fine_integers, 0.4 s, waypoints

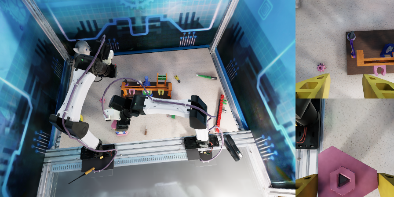R 117 158 168, -1 51 -86, 100 4 1, 63. L 341 174 311, 49 -8 -87, -17 -99 0, 34. Camera -185 9 982, 46 -2 -89, -9 -100 -2
11730,15771,16770,-18784,-19591,-5281,6347,34055,17417,31091,29873,-2546,7909,3417

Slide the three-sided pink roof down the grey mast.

11743,15832,16183,-18724,-19555,-5315,2292,34050,17420,31091,29877,-2574,7912,3470
